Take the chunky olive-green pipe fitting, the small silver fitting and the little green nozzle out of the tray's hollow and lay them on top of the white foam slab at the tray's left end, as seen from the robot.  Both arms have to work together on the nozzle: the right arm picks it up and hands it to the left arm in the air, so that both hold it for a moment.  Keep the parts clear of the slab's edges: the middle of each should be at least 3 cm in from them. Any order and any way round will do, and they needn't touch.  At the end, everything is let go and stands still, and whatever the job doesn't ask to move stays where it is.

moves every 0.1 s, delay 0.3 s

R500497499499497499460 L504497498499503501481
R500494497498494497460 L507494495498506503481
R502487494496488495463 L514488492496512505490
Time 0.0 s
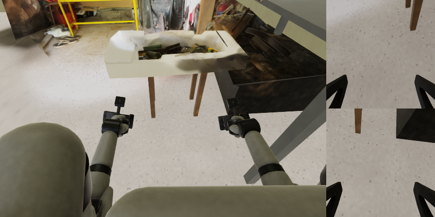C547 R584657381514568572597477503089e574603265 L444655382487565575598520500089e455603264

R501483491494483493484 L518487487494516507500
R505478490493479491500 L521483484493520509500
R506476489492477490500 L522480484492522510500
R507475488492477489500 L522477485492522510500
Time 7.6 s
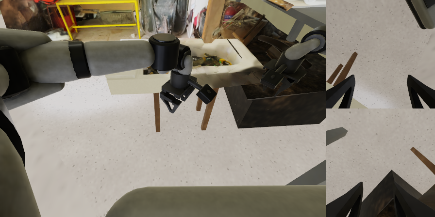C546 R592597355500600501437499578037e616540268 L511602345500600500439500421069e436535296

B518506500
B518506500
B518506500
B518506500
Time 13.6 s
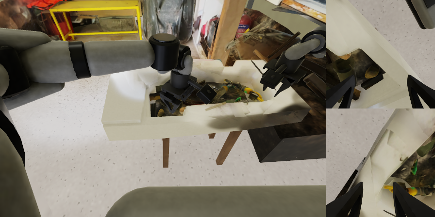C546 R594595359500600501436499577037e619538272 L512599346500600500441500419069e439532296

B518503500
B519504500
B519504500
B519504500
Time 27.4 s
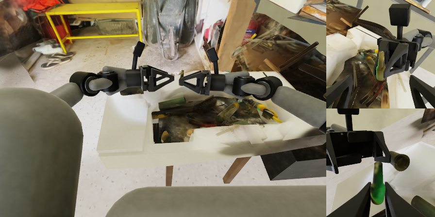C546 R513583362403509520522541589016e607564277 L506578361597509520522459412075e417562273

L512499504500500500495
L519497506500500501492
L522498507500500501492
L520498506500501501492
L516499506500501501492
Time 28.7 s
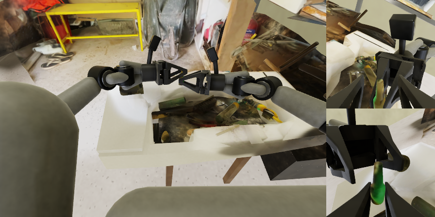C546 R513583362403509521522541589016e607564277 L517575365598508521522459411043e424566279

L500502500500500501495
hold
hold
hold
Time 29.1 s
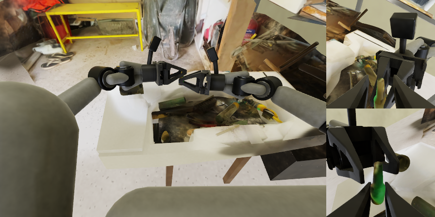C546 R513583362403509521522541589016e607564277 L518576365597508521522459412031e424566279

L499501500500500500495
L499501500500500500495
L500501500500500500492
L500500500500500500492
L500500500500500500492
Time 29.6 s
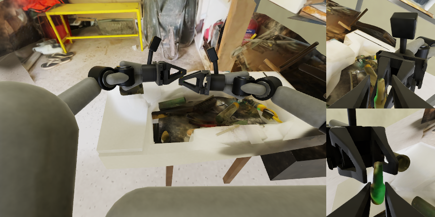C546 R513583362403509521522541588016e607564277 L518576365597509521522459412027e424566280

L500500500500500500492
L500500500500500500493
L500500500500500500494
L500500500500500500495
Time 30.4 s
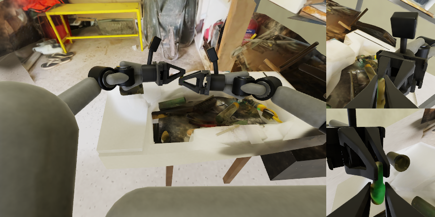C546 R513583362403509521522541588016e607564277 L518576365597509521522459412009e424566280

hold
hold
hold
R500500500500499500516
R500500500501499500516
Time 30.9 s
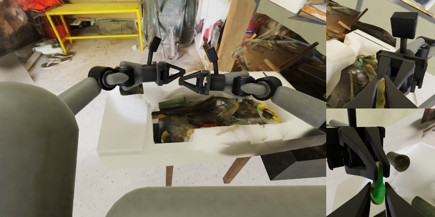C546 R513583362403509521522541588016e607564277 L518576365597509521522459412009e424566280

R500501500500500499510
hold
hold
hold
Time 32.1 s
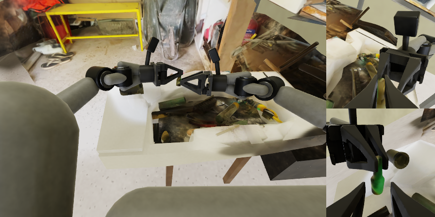C546 R515584361403510520522541588031e608562276 L514577365597510521523459412009e422564279

R530509519497504475500 L478508494502508524500
R528509520496504476500 L478507496502507524500
R528513519495504476500 L476511495501507525500
R525513519496503476500 L476511496501507525500
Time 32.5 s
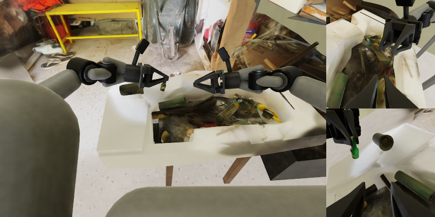C546 R528589365407531522533539586031e610554276 L503581363594531516527465410009e417555276

R525510520496503476500 L476509497501507524500
R525509520496504476500 L477509496501507524500
R524509519496503477500 L478509496501506524500
R523510519496503477500 L479508496501507524500
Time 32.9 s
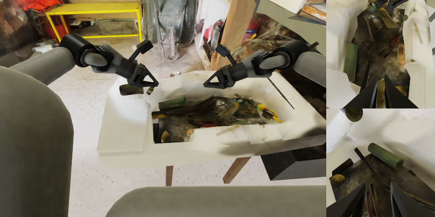C546 R540596373426564523551531580031e607546283 L493587361578563508529477407009e417544279

R522510517495503478500 L480508496501507524500
R519509516495502479500 L481507497501507524500
R515509515496501481500 L481508497501507523500
R512509513497501483500 L483508498501507522500
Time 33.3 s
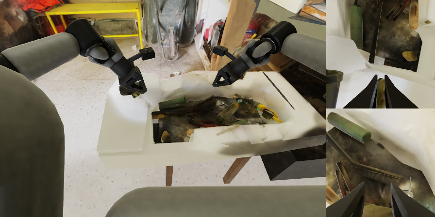C546 R553602380455587521565515575031e599540291 L482593359550586503527488404009e419536281

R509515511498501490500 L485509497501506520500
R508520509499500496500 L487510498500505517500
R504523504 L490517498500503509500
R500524499 L491525499
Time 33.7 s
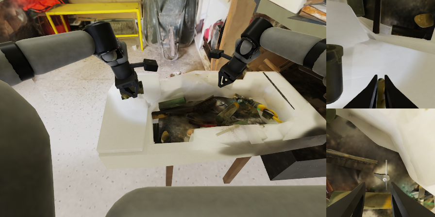C546 R561607386481597517569500572031e589537299 L473598358518598502521498402009e422530283

R496518499 L494527498
R496511501 L497527497
R499504502 L501518499
R500501503 L502512499
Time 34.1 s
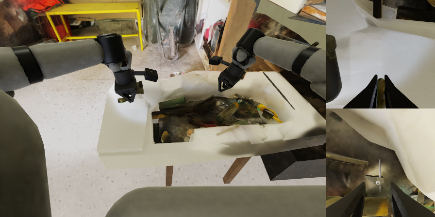C546 R564615387484597516569500572031e586540301 L469605357507600502518501402009e424530285

R500500502 L504506499
R499500502 L503503499
R499500502 L503502500
R499500502 L502502500
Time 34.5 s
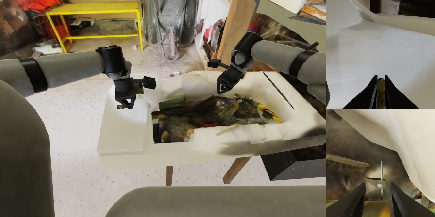C546 R563617387484597515569500572031e585542301 L468611357506600501518500402009e424534285

R499499502 L502502500
L502502500
L502501500
hold
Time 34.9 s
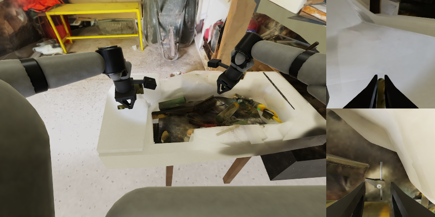C546 R563617387484597516569500572031e585542301 L468612357506600501518500402009e424534285

hold
hold
R501505500498500499495 L501500500500500500525
R502510500496499497495 L500500500500500500525
R500515499495498496492 L500500500500500500516
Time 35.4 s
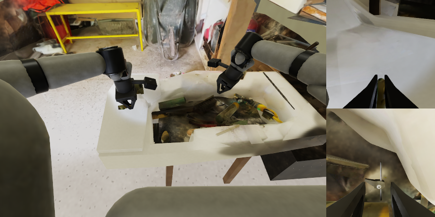C546 R563617387483597516569500572031e585542301 L468612357507600501518500402009e424534285

R498517499495497496492
R496520498496498498492
R496521497
R496520497
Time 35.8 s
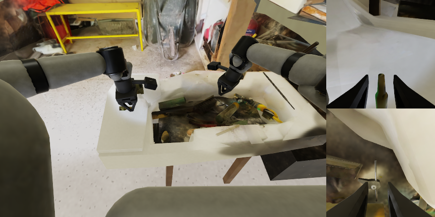C546 R565622388488599512569499572022e580543303 L468612357507600501518500402033e424534285

R498517498
R500512500
R499509500
R499507500
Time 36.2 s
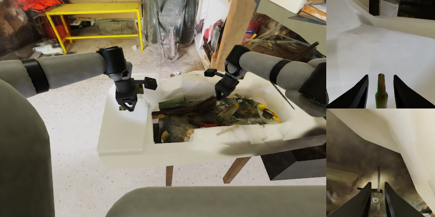C546 R564630387489599509568501573016e576546305 L468612357507600501518500402033e424534285

R499505500
R500502500
hold
hold
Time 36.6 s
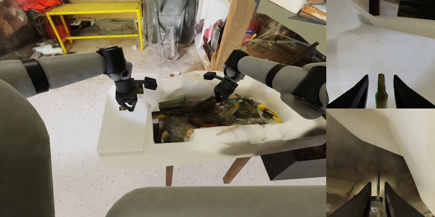C546 R564633388489599509568501573016e574548305 L468612357507600501518500402033e424534285

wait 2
R499501499500499500494
R500502499501499500494
R500502498500500500492
R502502497499500500494
R501501498499500500495
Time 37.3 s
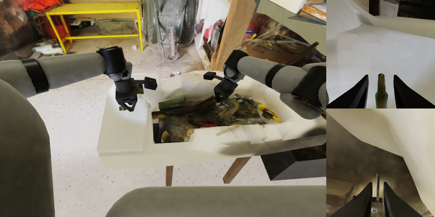C546 R564633388489599510568500574012e574548305 L468612357507600501518500402033e424534285

R501501498
R502501498
R502501498
R500501498500500500504
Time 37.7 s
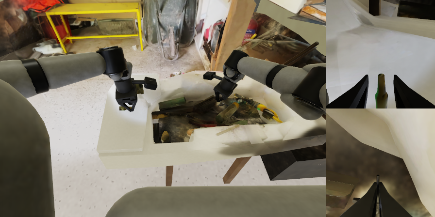C546 R564633388489599510568500574003e575548305 L468612357507600501518500402033e424534285

hold
hold
hold
hold
R504499501 L500494500
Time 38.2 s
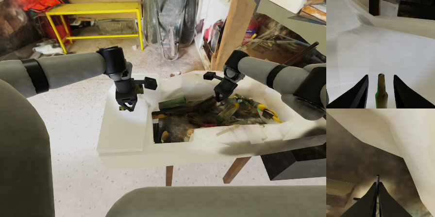C546 R564633388489599510567500574003e575548305 L468612357507600501518500402033e424534285

R508496504 L500487500
R513493507 L500471499
R517491510 L500458498
R514482509 L485451497
R506474507 L472450495500499499500
R499462507 L452464493500499497500
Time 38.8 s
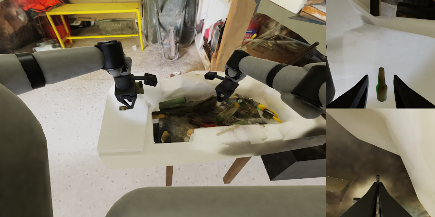C546 R567633388489599509567501574002e574547305 L469606357507600501517500401033e424530284

R499456505 L441480490500499497500
R496446503 L435492485499498497500
R495438501 L437494485498498496500
R476446493502494500500 L443493488499498497500
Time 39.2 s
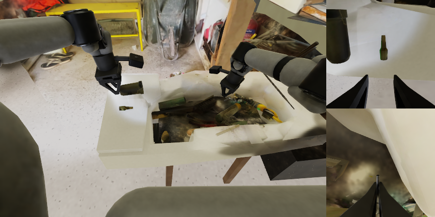C546 R570624390489599509568501574002e576542305 L456589356509600504516502401033e419520275

R460460484502489500500 L448492489499498498500
R448481477501486501500 L458495489499499497500
R449492476501485500500 L463496490499499497500
R450495476501485499500 L470496492
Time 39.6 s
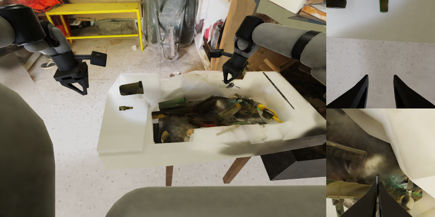C546 R563605386489599509564500577002e582533302 L433586352513599503517501401033e414515263

R448495476501484500500 L476496493
R445493477502484500500 L485497495499500498500
R442493476502484500500 L490498496
R441494475501483501500 L495499497
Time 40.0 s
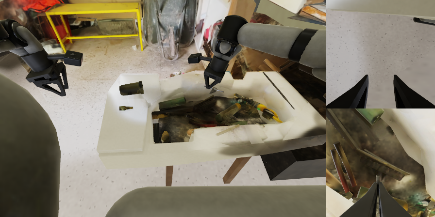C546 R542603375487599505546501589002e583531301 L419585349515599504517501402033e413514258

R442494476501483501500 L498499497
R443494476502483500500 L500499498
R441493475502483500500 L500499498
R440493474502483500500 L500499498
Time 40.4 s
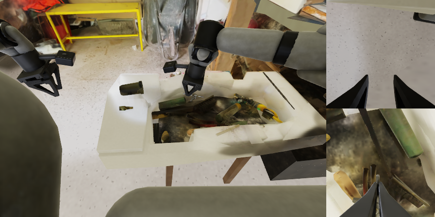C546 R520603364486599502525502597002e579532303 L415584348516599503517501402033e412514257

R441494474501483501500 L500499498
R441495473501483501500
R441494473501482501500
R442494474501483500500
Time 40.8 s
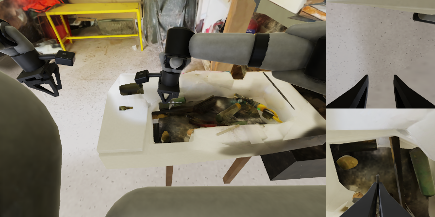C546 R498603353486599500502501600002e569532306 L415584348517599503517500402033e412514257

R444494475501484500500
R449497477501485501500
R454500478501486501500
R467510485501491500500
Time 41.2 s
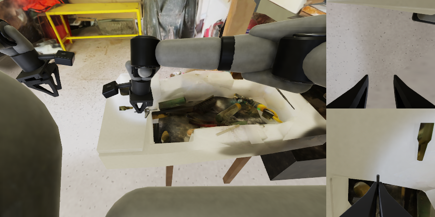C546 R476603341486599496480501598002e555532307 L415584348517599503517500402033e412514257

R476517489501496500500
R487520494
R494518499
R497511502
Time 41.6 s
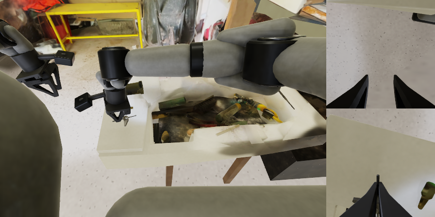C546 R460606334487599495466501594002e543534307 L415584347517599503517500402033e412514257

R497507502
R495501502
R496500502
R497500501
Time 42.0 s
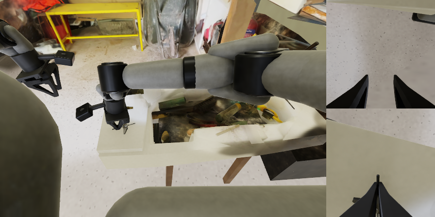C546 R459613333487599494466501594002e541538307 L415584347517599503517500402033e412514257

R497500501
R498500501
R498500501
R498500501
R497500501
R497500501501499501524
R498500501501499501524
R498500502501499501516
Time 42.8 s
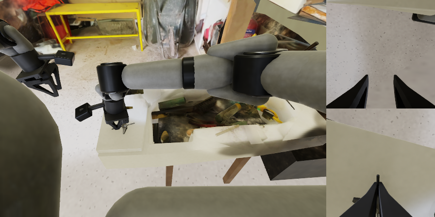C546 R459613333487599494466501594002e541538307 L415584347517599503517500402033e412514257

R499500502
R499500503
R500500502
R500500502
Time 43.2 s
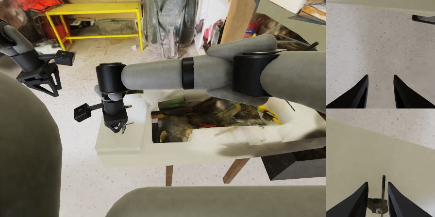C546 R458613332487599494465501594024e541538307 L415584347517599503517500402033e412514257

R500500502
R500500503
R500495502
R500490502
R500478502
R500467502
R506456499
R515453497
R521460498
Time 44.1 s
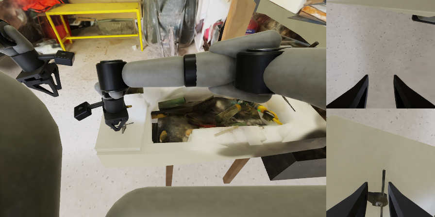C546 R459609332487599495465500594025e542536307 L415584347517599503517500402033e412514257

R522466500
R517477499
R510483499
R504490499
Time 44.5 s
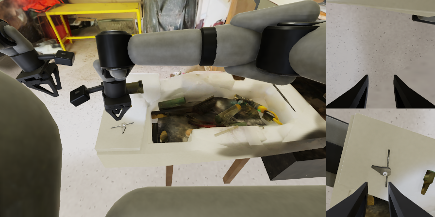C546 R464594331486599495464500593025e548527307 L415584347517599503517500402033e412514257

R499492499
R498493500
R498494500
R498494499
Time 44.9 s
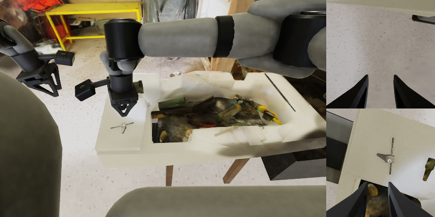C546 R469590330487599495465500594025e553524307 L415584347517599503517500402033e412514257

R498494499
R499496500
R499498499
hold
hold
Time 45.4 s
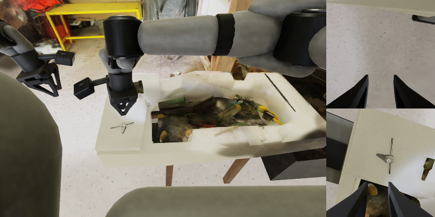C546 R468589331486599495465499594025e553523306 L415584347517599503517500402033e412514257

hold
hold
hold
hold
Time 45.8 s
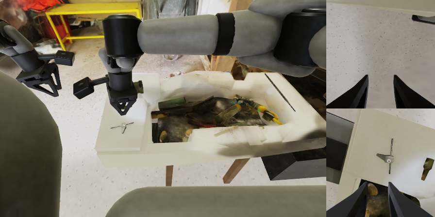C546 R468588330486599495465500594025e553523306 L415584347517599503517500402033e412514257

hold
hold
hold
hold
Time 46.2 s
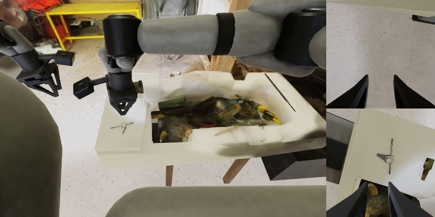C546 R468588330486599495465500594025e553523306 L415584347517599503517500402033e412514257

hold
hold
hold
hold
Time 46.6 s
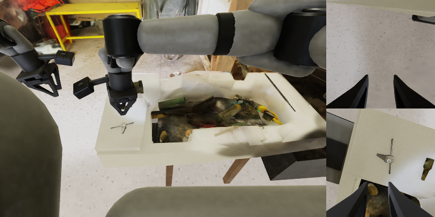C546 R468588330486599495465500594025e553523306 L415584347517599503517500402033e412514257

done
